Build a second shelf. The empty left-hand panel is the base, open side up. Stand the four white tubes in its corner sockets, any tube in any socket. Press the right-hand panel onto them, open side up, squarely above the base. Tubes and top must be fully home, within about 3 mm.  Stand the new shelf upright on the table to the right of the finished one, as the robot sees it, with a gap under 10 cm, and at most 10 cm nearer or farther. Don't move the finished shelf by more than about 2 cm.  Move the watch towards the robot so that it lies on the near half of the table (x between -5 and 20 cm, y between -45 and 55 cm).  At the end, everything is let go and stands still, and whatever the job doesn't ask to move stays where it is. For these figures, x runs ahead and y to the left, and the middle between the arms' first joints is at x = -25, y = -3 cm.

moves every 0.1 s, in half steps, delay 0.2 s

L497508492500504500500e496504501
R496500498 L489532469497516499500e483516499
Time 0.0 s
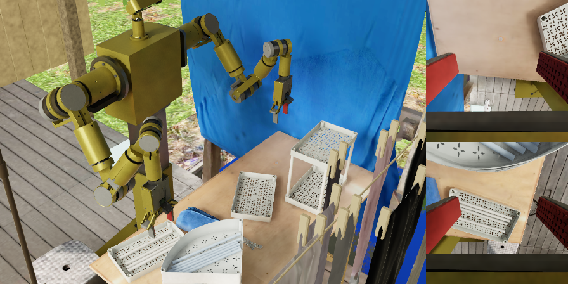C535 R459790541504600500444503418084e415763556 L576793720500600500443500418085e544765754

R496500498 L478560438493532500500e466532499
R496502498 L460586411489546498500e451544499
R496502498 L441602393486554497500e437552503
L417612380483562497500e426554504
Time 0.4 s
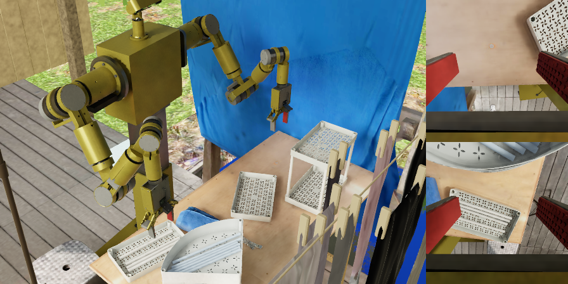C535 R459790541504600500444503418084e415763556 L573804707502600494426497433084e538770755

L397610374479566494500e418554507
L380598373475566495500e413550507
L368584381474564493500e412544508
L367562394474556493500e419534508
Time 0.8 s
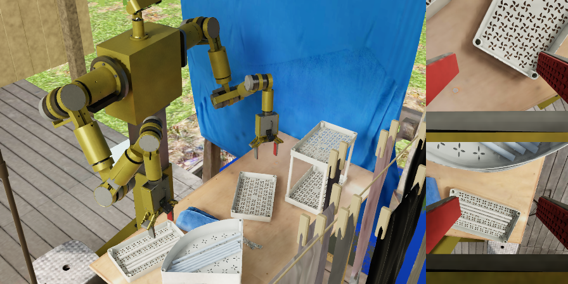C535 R459790541504600500444503418084e415763556 L553826678500597476403494478084e522780756

L379542412477546494500e431526508
L406526435482534495500e447518507
L443514466489518498500e468510502
L477506491497506499500e485504503
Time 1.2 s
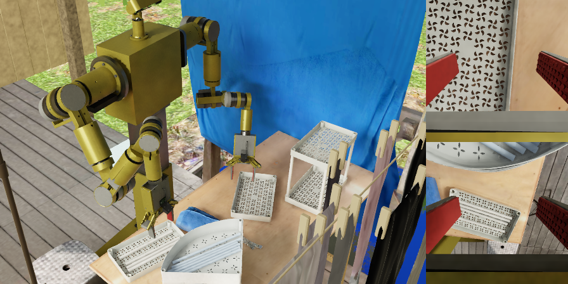C535 R459790541504600500444503418084e415763556 L526836657493591459401500516084e508786757

L496502501
hold
hold
hold
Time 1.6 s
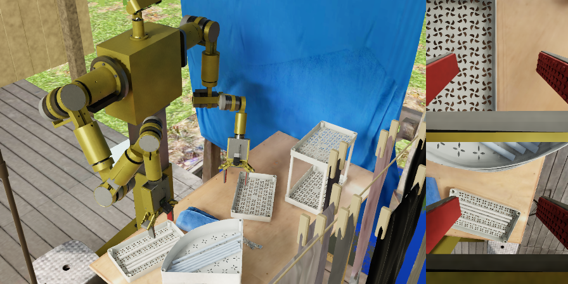C535 R459790541504600500444503418084e416763557 L525837656493591458402500517084e505787758

R500500500503546501500 L501508502500500500485
R500500500503592501500 L500514500500500500485
R504500502503600501500 L501514502500500500474
R503500505504600499500 L503514501500502500487
R502500503504600499500 L501514502500502500481e516498509
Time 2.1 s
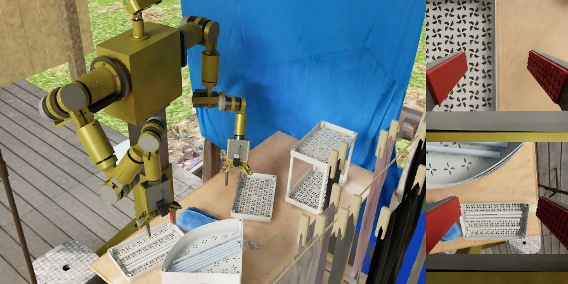C535 R459791540503600500408503460084e420764563 L525838656493590458402500518062e505787758

R503500505504596499500 L501512502500500500488e516498509
R502498503503554498500 L501510502503500501491
R501498502502548499500 L500508500503500501489
R500500500503570501500 L502508499500500500490
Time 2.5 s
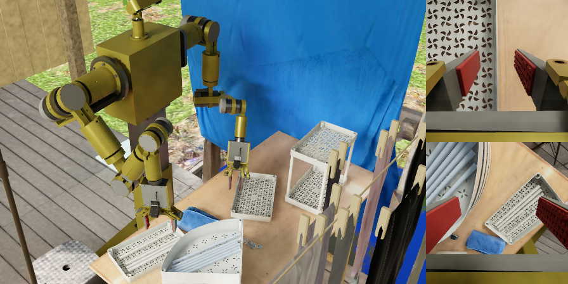C535 R459791541504600501403504523084e427763571 L525841656492591458402500518040e507787760

R502500503503562501500 L501508502500500500492
R502500503503556501500 L501508502
R503500501503556501500 L500508500
R503500501503552501500 L500508500
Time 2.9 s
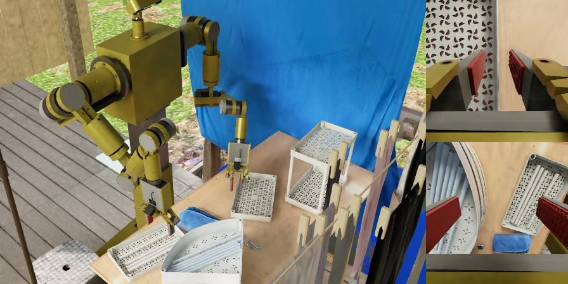C535 R459790540504600500426502567084e431762577 L525842656492591458402500519029e507787760

R501500502502544499500 L500508500
R501500502502538499500e504498507 L501506502500500500496
R501500502503536501500e503498505 L501506502
R500500500500536500500 L500506500
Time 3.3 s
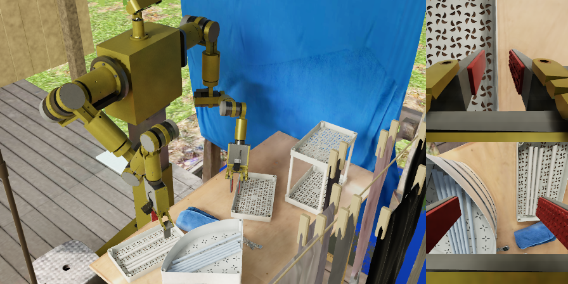C535 R459791540504600501458501591084e434761581 L525844655492591458402500519027e507787760

R501500502502536499500 L500506500
R501500502503534501500 L500504500
R500498500500528500500 L499504503
R500500500502528499500 L501504502e509498506
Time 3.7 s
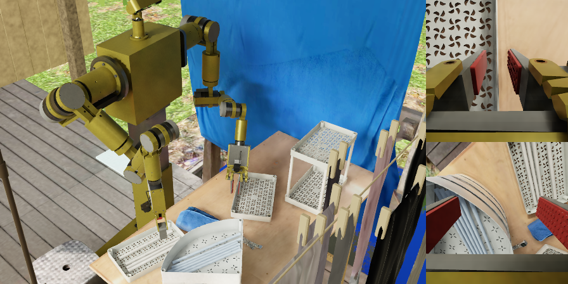C535 R459791540504600501481500598084e435760583 L525845655492591458402500519025e507787761

R501500502503534501500 L500506500e509498506
R501500502501534502500e501498502 L501506502
R501500502500534500500e500502500 L501506502
R499500498500534500500 L501506502
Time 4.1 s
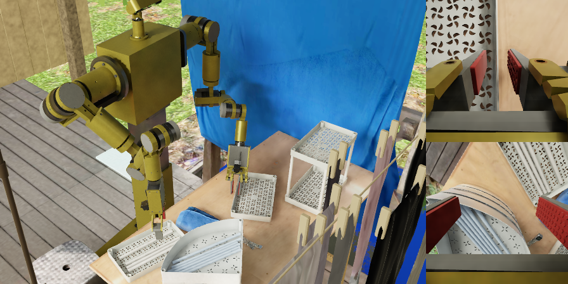C535 R459791541504600501510499600084e437759585 L525846656492591458402500519025e507787761

R499500498502532499500 L498504501
R501500502502516499466 L500502500500500500475
R501500502500502500466 L501502502500500500475
R502500499500500500474 L501500502500500500485
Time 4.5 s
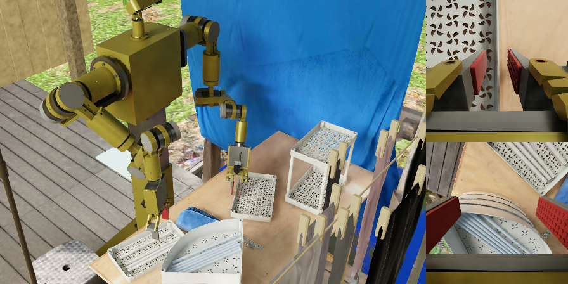C535 R459791541504600501527498596076e438758586 L525846656492590458402500519015e508787762

R500500500500500500494
R500498500500500500506
hold
hold
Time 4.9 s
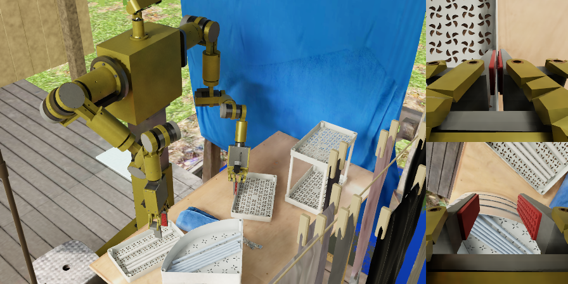C535 R459790541504600501527498596048e438758586 L525846656492590458402500519002e508787762

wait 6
L487494499500516500498
L477486498500532500498
L479490497500534500498
L481496496500532500498
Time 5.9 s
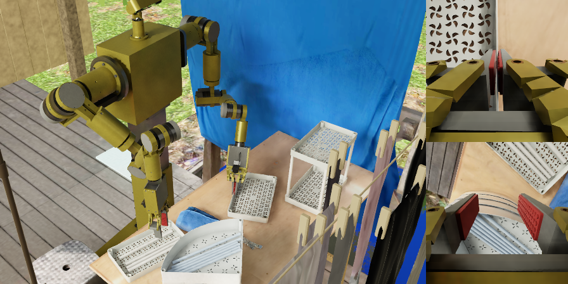C535 R459790540504600501527498596048e438758586 L522845656487591460405500531002e511786761

L482500498500532500498
L483500497500534500498
L488506496500528500498
L491512497500520500498
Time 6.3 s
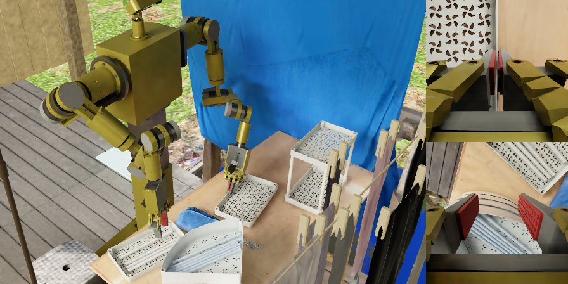C535 R459790540504600501527498596048e438758586 L517845655476590464416500555002e518783758

L496508501500510500520
L500502500500502500520
L500500500502500499517
L500500500500500500505
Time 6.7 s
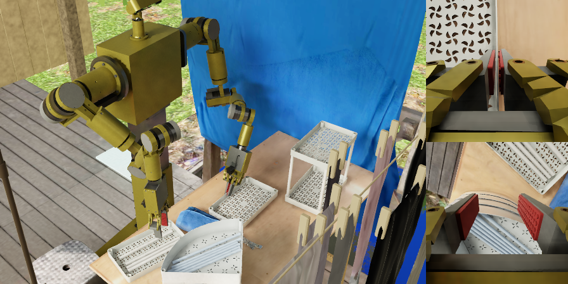C535 R459790540504600501527498596048e438758586 L517846655474591467422500562016e521782756

hold
hold
hold
L500456500500500500517
L500412500500500500517
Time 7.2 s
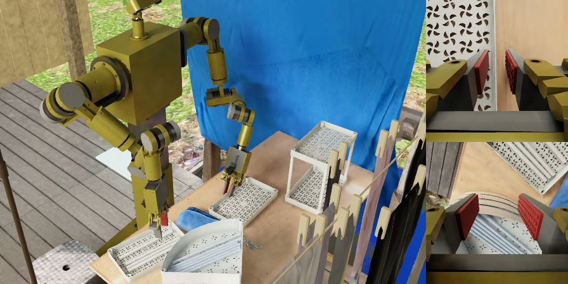C535 R459790540504600501527498596048e438758586 L516847655474591467422500563020e522781756

L503400498499500498520
L503400498499500498511
L504400499500500500512
L507398500497500499509
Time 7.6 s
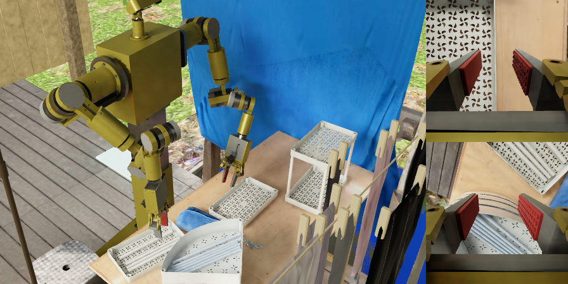C535 R459790540504600501527498596048e438758586 L516827656474591468422499562042e526778752

L504398499497500499512
L506398501499500498508
L504398499499500498511
L504398499498500501508
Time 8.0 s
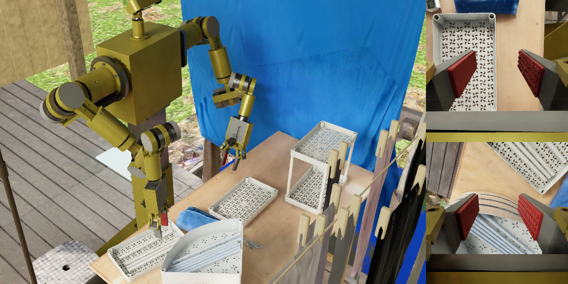C535 R459790540504600501527498596048e438758586 L517806657474591468422499562053e531772743

L504396499498502501512
L504396499499502498508
L506396498497500499511e545432463
L504398499497500499508e550426471
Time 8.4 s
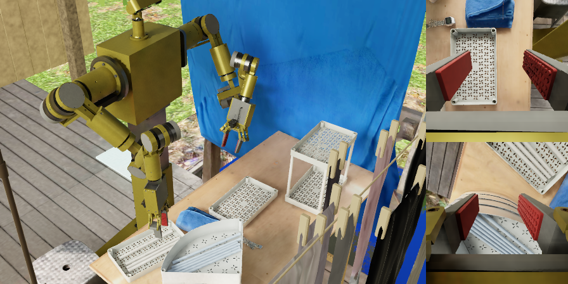C535 R459790540504600501527498596048e438758586 L518784657474591468422499562063e537762733

L508398502499500498512
L506398501499500498509
L503398501499500498512
L504396499497500499508e546404486
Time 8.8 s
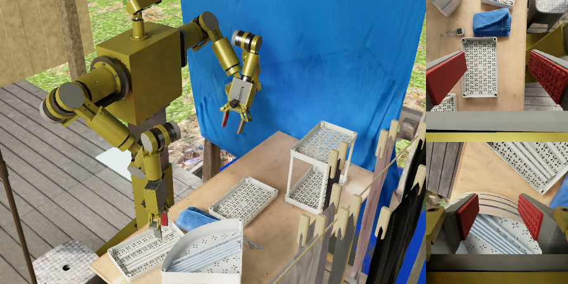C535 R459790540504600501527498596048e438758586 L519762658474591467422500562074e545747725

L503442498497500499506e539438508
L507488503
hold
hold
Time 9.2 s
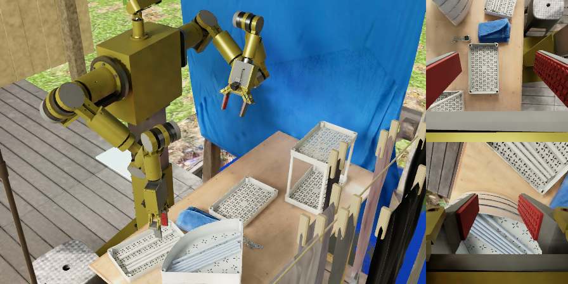C535 R459790540504600501527498596048e438758586 L519748658474590466422501562080e550735722

hold
R500502500e497504499
R506504501497504499500e492510498
R512506504494508499500e484518498
R518512509493508497500e477526498
R522516519493510497500e472532497
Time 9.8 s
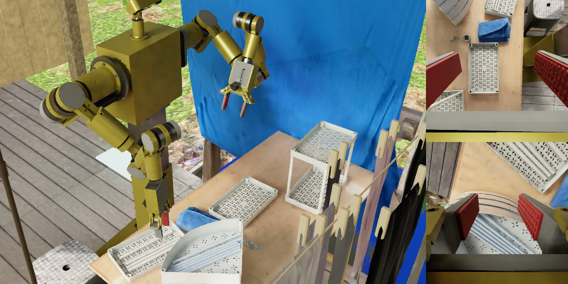C535 R461791541505600499530499595048e436760586 L519748658474590466422501562080e550735722

R523520531495510496500e467534498
R522526541496508498500e464536500
R519530550499508498500e462536501
R513532559501506497500e463534503
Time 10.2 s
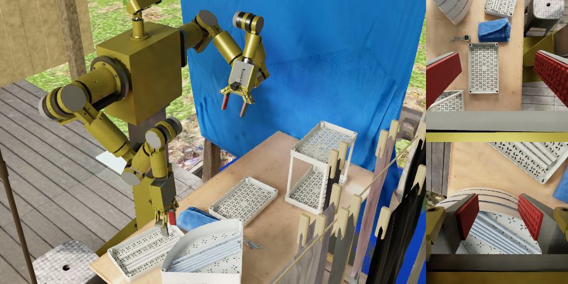C535 R466795548508600495538502592048e430767586 L519748658474590466422501562080e550735722

R507530560502504499500e467530505
R502528557503502501500e472522504
R499522546504500502500e478516503
R499512527e488508501
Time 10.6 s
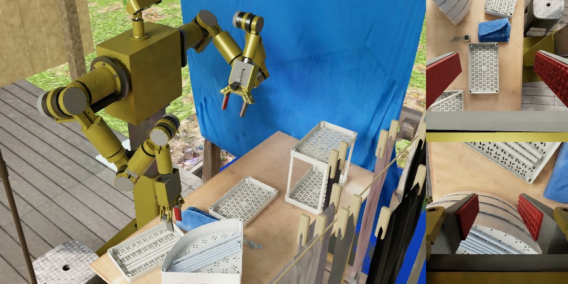C535 R468801560509600496543500590048e423773587 L519748658474590466422501562080e550735722

R499506510e494504502
hold
hold
hold
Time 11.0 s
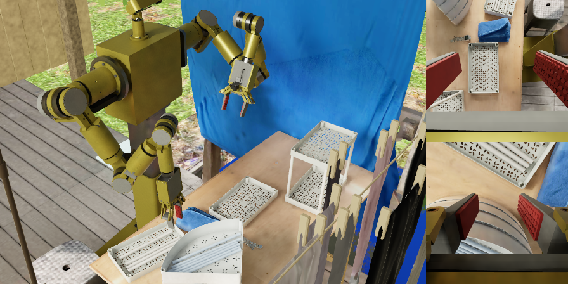C535 R468803563508600497542500591048e421774587 L519748658474590466422501562080e550735722

hold
Re497502499
R500502500e495502496
Re495502496
Re496502498
hold
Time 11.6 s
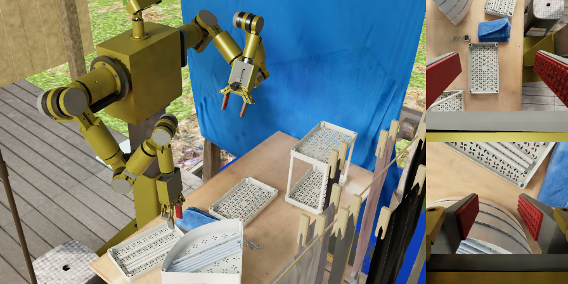C535 R468803563508600497542500591048e421774586 L519748658474590466422501562080e550735722

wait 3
R507502503e500500500
R526504507499502498500e504496499
R552508513498504497500e511492498
R575514522496506498500e519488497
R589518532496508498500e524484496
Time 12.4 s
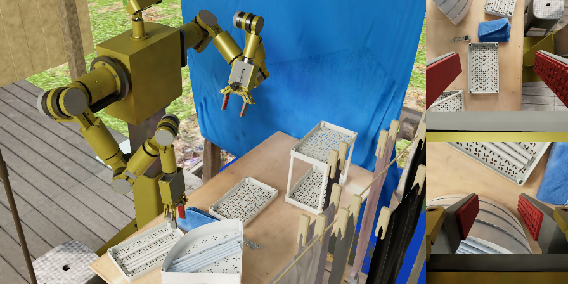C535 R474804565509599496544500590048e422773586 L519748658474590466422501562080e550735722

R598524543497510495500e527480497
R602532552497512495500e529478497
R601542558496514498500e534474497
R595550559495516496500e534472497
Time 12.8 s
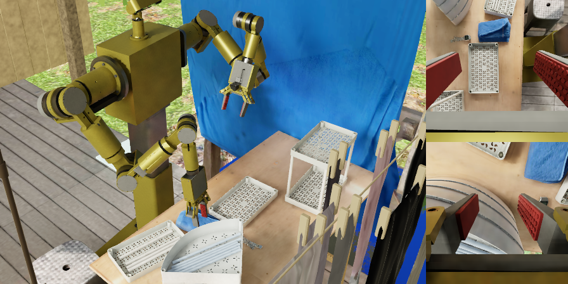C535 R496810574512599492552500585048e428769585 L519748658474590466422501562080e550735722

R585554559497518495500e532472498
R570560552496520498500e532470501
R560560544495522496500e530470502
R547560531495522496500e526474499
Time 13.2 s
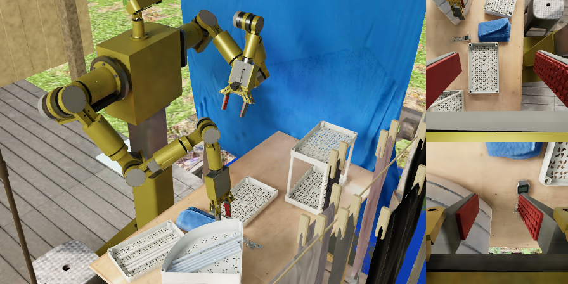C535 R516823588514598487566500575048e435763585 L519748658474590466422501562080e550735722

R537558519498520497500e522476500
R529550512498520497500e520478501
R521540503495518496500e517482501
R515528497498512497500e510488501
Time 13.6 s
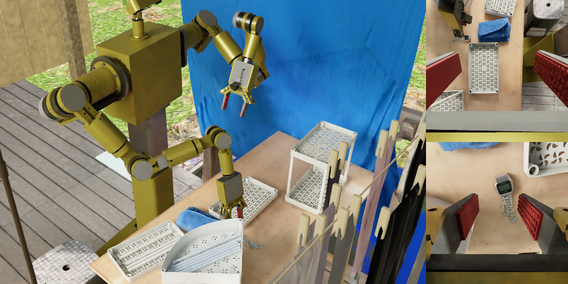C535 R524834592514598483577500564048e439758585 L519748658474590466422501562080e550735722

R508518497499506498500e506492501
R502506499e503496501
hold
hold
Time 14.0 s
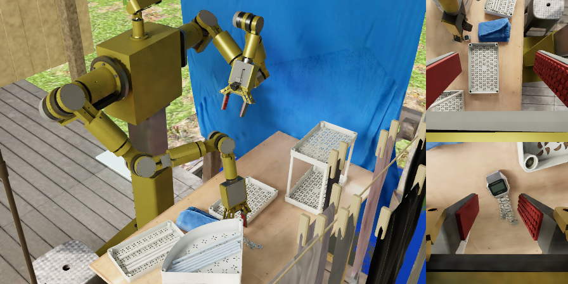C535 R526838592515597481580499560048e441756585 L519748658474590466422501562080e550735722

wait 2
R500510500500504500500
R500520500500506500500
R500524500500506500500
R500524500501506502500
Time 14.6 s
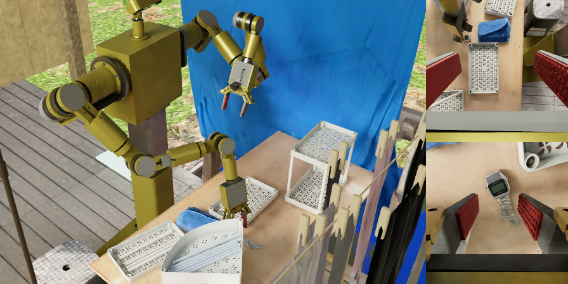C535 R526840592515597481582499558048e442756586 L519748658474590466422501562080e550735722

R498524501
R498524501500502500500e498510518
R500524500e496510519
R498524504
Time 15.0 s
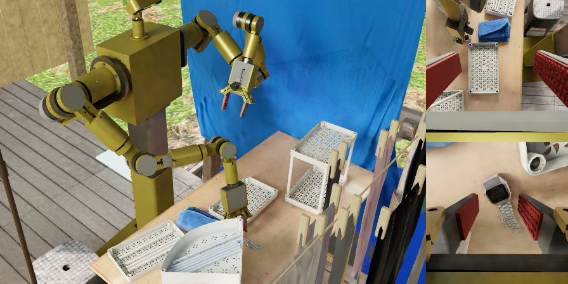C535 R526845592514597480583499555048e442757588 L519748658474590466422501562080e550735722

R498512501500500500472
R498504501500500500472
R500502500500500500480
R500500500500500500485
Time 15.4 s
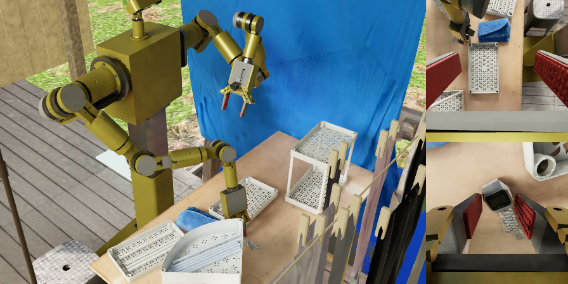C535 R526848592514597480584499555036e441758590 L519748658474590466422501562080e550735722

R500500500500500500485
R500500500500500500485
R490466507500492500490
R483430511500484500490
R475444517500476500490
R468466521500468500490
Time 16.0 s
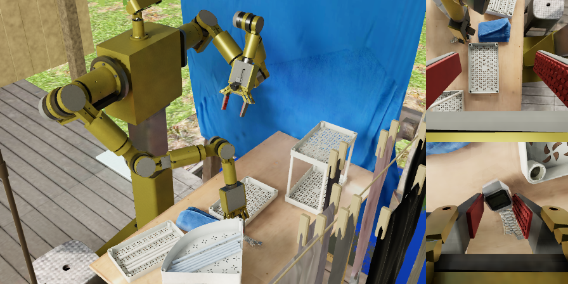C535 R524841594515597481580499560036e439760587 L519748658474590466422501562080e550735722

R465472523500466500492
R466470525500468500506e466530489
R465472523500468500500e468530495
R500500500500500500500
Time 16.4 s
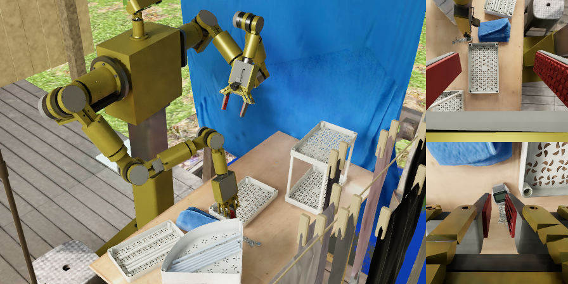C535 R517834599519597485562500579018e434764583 L519748658474590466422501562080e550735722

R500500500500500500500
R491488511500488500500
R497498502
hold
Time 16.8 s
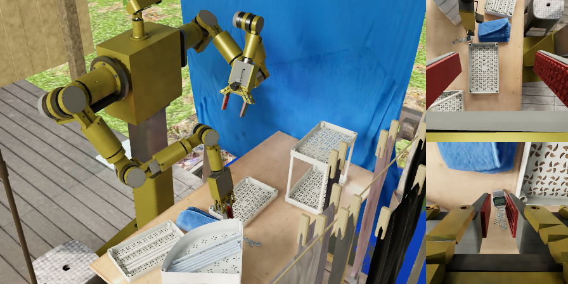C535 R516831600520597487557499582018e432766583 L519748658474590466422501562080e550735722

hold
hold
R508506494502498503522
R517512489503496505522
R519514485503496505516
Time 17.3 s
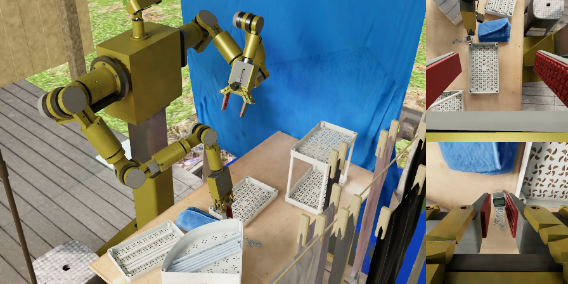C535 R516833599518598487556500583030e433765582 L519748658474590466422501562080e550735722

R518514488506496506500
R518514488504496507500
R519514485504496507500
R520514487503498505500
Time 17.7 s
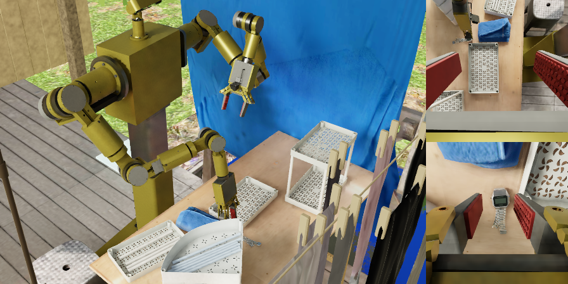C535 R519836597515599491553500585039e436762582 L519748658474590466422501562080e550735722

R512506492
R505510497501498502505
R507518496501498502505
R507518496
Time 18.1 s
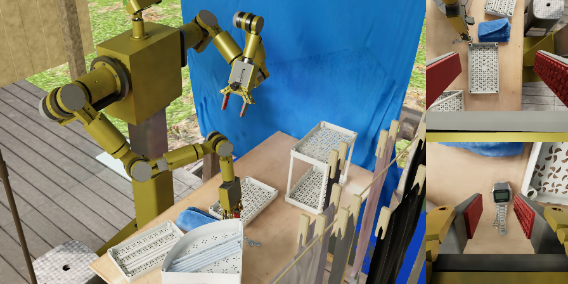C535 R522839595512599493551499586040e439758582 L519748658474590466422501562080e550735722

R505516497501498502500
R503512498
R503510498
R502512499
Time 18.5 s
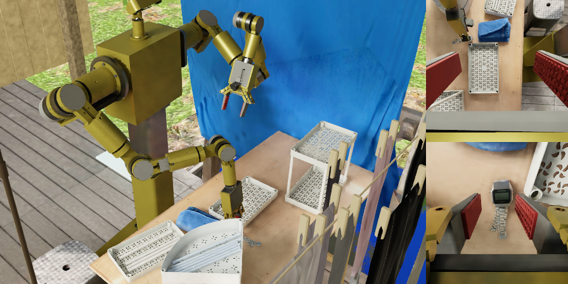C535 R523843594511599494551499586042e440757583 L519748658474590466422501562080e550735722

R502512499
R502510499
R500510500
R501510502
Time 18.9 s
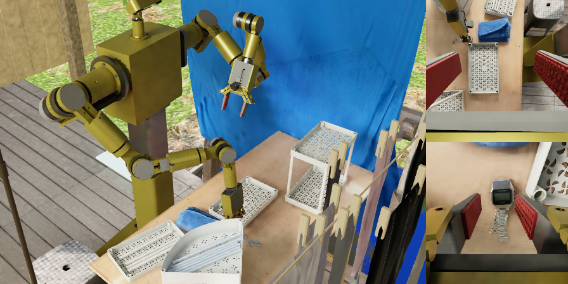C535 R524845594511599494551499586042e440757583 L519748658474590466422501562080e550735722

R501508502
R500506500
R500506500
R500506500
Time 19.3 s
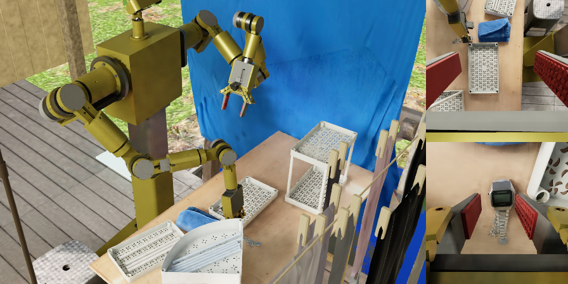C535 R524847594511599494551499586042e440757584 L519748658474590466422501562080e550735722

R500506500
R500504500
R500506500
R500506500
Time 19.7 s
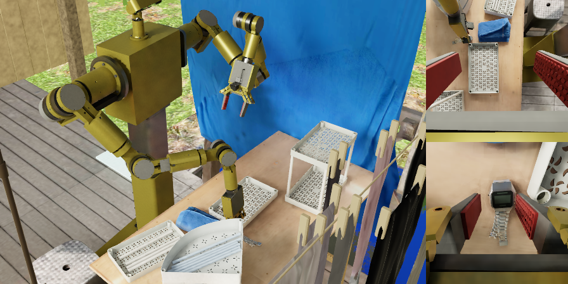C535 R524847594512599494551499586042e440757584 L519748658474590466422501562080e550735722

R500504500
R500504500
R500504500
R500504500
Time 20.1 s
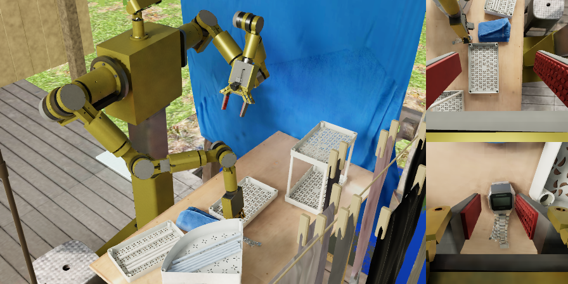C535 R524849594511599494551499586042e440757584 L519748658474590466422501562080e550735722

R500504500
R501506502
R501506502
hold
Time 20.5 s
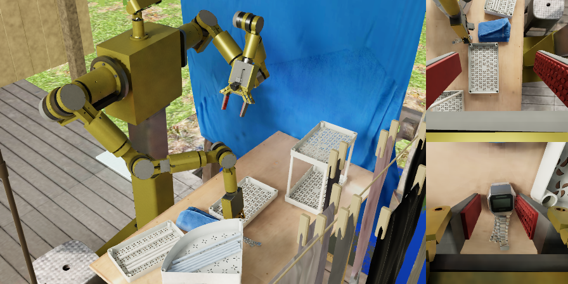C535 R524850594511599494551499586042e440757584 L519748658474590466422501562080e550735722

R500500500500500500477
R500500500500500500477
R501500502500500500484
R500500500500500500487
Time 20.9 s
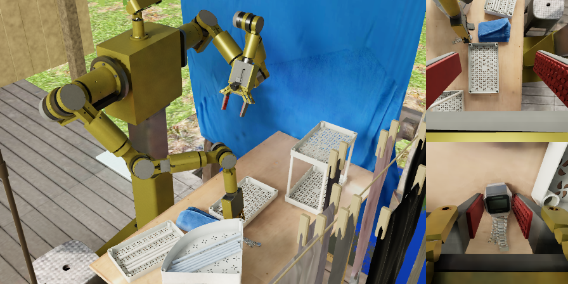C535 R524850594511599494551499586034e440757584 L519748658474590466422501562080e550735722

R500500500500500500487
R500500500500500500487
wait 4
R497456502
R493410504500496500490
R475410517502480499490
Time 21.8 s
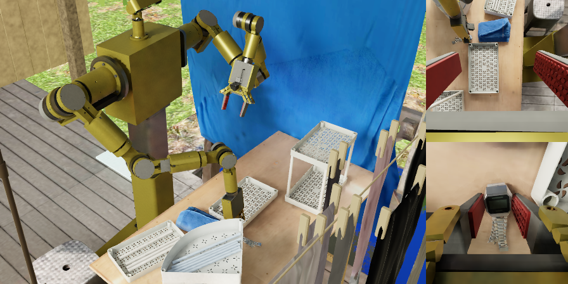C535 R523847595511599494551500586034e440758583 L519748658474590466422501562080e550735722

R454424528502468499490
R448430534499466498490
R447432535499464498490
R444436535502464499490
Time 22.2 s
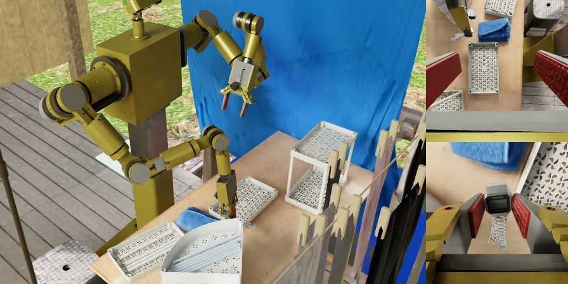C535 R515828600512599497533499594034e436759578 L519748658474590466422501562080e550735722

R446436534502466499490
R444432535500464500490
R444432535500464500490e498508508
R472462519501480497490e497510514
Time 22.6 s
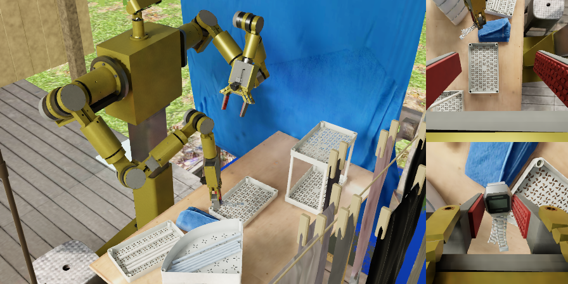C535 R500812608512599501502499600034e433761575 L519748658474590466422501562080e550735722

R494494506
hold
hold
hold
